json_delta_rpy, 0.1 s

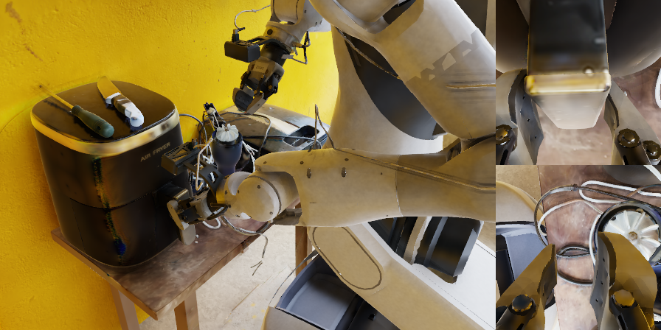R 278 110 277, 11 61 -79, 99 -17 0, 22. L 287 309 129, 85 5 -53, 5 -100 0, 42. Camera -204 737 619, 52 -68 -52, -80 -61 0

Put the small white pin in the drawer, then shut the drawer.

{"right": {"position": {"x": 0.1, "y": -0.1, "z": -0.3}, "grip": 0.18}, "left": {"position": {"x": 0.6, "y": -0.5, "z": 0.5}, "grip": 0.56}}
